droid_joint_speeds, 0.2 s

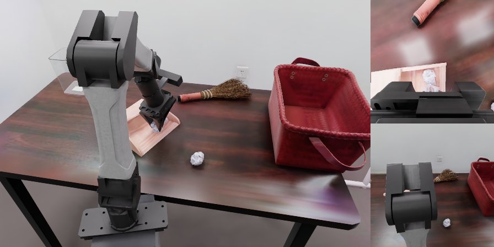R joints -13 99 59 -31 10 27, 320 -83 24, 28 -24 -93, -66 -75 -1, 28. Camera -345 -101 550, 78 -10 -62, -12 -99 0

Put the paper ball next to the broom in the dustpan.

[0.00, 0.00, 0.00, 0.00, -0.01, -0.02, 1.00]
